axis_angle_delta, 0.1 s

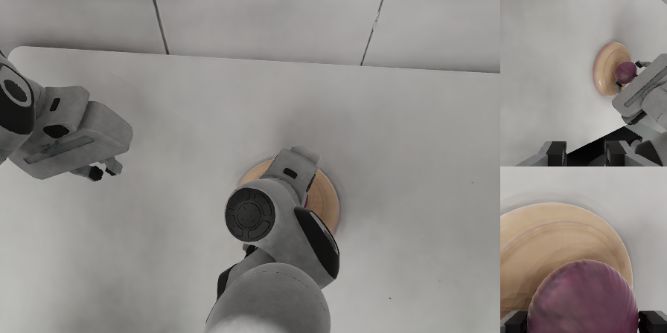R 457 -16 65, 37 -22 -90, 80 -42 43, 76. L 435 272 224, -21 -57 -79, 7 -82 57, 28. Camera 149 32 1015, 36 2 -93, 7 -100 0

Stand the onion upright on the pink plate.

right position: -0.1 0.2 0.2; rotation: 0.46 -0.16 -0.87 0.7; gripper: 7.8
left position: 0.0 0.0 0.0; gripper: 3.1
